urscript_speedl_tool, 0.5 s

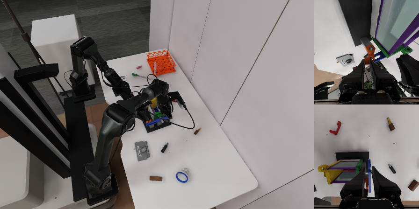R 47 826 604, 15 99 6, 36 1 -93, 17. L -60 858 580, 54 74 -40, 84 -44 33, 13. Camera 959, 0 78 63, 100 0 0

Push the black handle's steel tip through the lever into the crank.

speedl(in_tool([-0.025, 0.126, -0.018, 0.40, 0.35, -0.77]), a=5) # right
rq_move(164) # right
speedl(in_tool([0.000, 0.000, 0.000, 0.00, 0.00, 0.00]), a=5) # left
rq_move(255) # left
